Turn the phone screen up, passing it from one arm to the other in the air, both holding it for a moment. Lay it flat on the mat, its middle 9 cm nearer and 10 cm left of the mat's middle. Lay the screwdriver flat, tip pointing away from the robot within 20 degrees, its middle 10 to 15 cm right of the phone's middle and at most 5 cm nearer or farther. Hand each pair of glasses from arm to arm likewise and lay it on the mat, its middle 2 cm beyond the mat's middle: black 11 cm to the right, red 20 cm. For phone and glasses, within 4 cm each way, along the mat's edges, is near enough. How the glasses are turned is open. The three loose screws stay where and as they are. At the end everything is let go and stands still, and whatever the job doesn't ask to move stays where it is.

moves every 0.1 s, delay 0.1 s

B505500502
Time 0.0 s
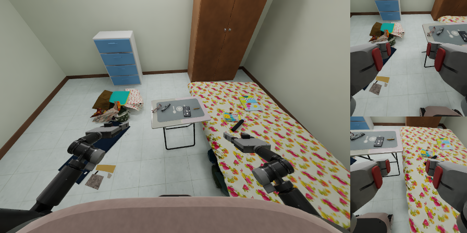C549 R608685367502566575600498500105e610625230 L396682387497565576600502502105e396622248 E500548

R496497503 L498499501 B510501502
R496497503 L497499501 B515501503
R497498502 L498499500 B518501503
R497498501 L498499500 B519501503
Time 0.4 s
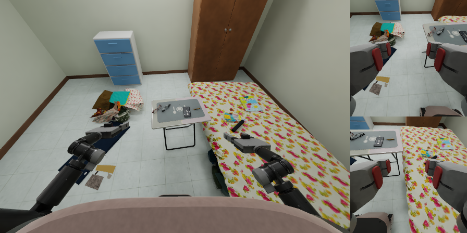C550 R607687366502566575600498499105e609626229 L395683388498565576600502501106e394623249 E500548

R497498501 B519502504
R499499501 B519502504
B519502504
B519502503
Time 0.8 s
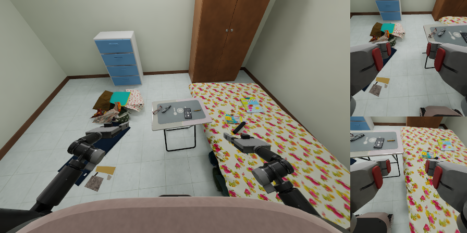C550 R605685368501566575600498500105e609624231 L393682387497565576600502503106e394622248 E500548

B519502503
B519502504
B519503504
B519503504
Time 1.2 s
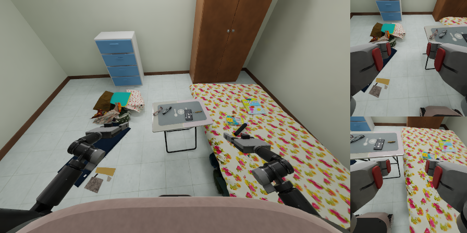C550 R604683362502566575600498498105e605622225 L392680384498565576600502501106e390620246 E500548

B519503504
B519502503
B519502503
B519502504
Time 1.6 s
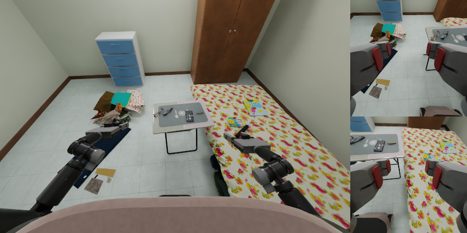C550 R606686366501566575600498500105e609625229 L393682384496565576600502503106e395623245 E500548

B519502504
B519502503
B519502504
B519502504
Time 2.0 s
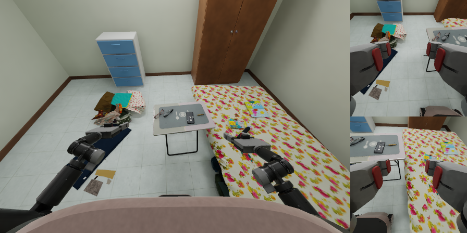C549 R602690369501566575600498500105e606628232 L390686387497565576600502503106e391626248 E500548

B519502503
B519502503
B520503503
B520503504
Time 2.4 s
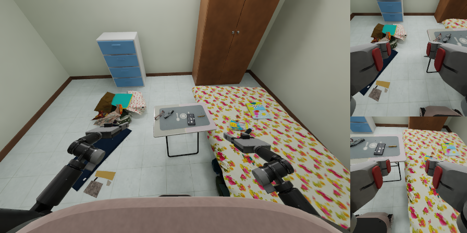C549 R609686369501566575600498501105e614625232 L397682386496565576600502504106e399623247 E500548

B520503504
B519502504
B519502504
B519502504
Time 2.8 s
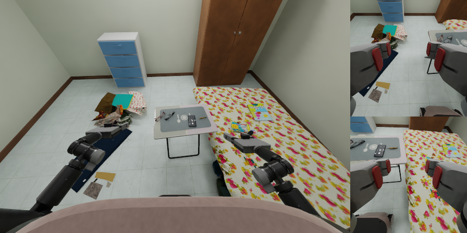C550 R604686367501566575600498500105e607625229 L392683386497565576600502503106e392623247 E500548

B519502503
B519502503
B519502503
B519502504
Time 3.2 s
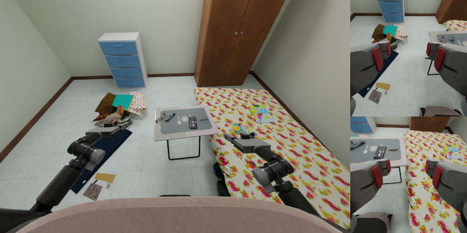C550 R605687364502566575600498499105e606626227 L392683385497565576600502502106e392623246 E500548

B519502504
B519503504
B519503504
B519503504
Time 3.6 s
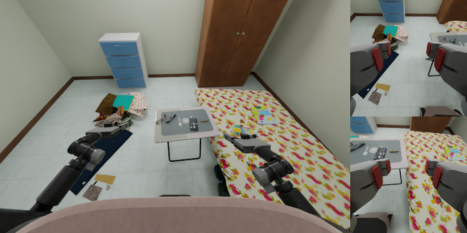C549 R605686366501566575600498500105e608625229 L393682386497565576600502503106e393623247 E500548

B519502503
B519502503
B519502503
B519502504
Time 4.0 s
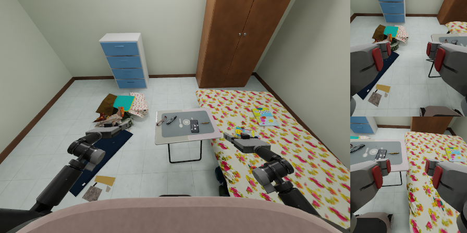C549 R605685370501566575600498500105e609624233 L393681388497565576600502503106e394622249 E500548

B519502504
B520502504
B520502504
B520502504
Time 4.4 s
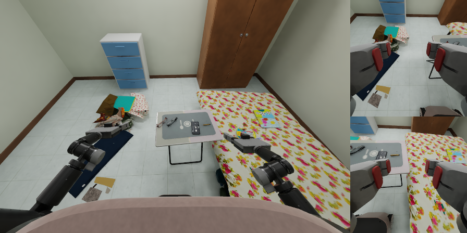C550 R604687366503566575600498498105e605626229 L392683389498565576600502501106e390624250 E500548

B519502503
B519502503
B519503504
B519503504
